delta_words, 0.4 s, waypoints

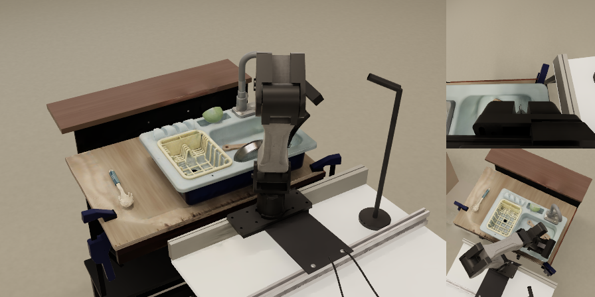R 158 842 1240, 46 82 35, 46 12 -88, 1. Camera 911, 0 57 82, 100 0 0

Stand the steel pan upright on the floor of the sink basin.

R left 7 up 18 away 35 tipaway 9 ccw 1 tipleft 2 close 1
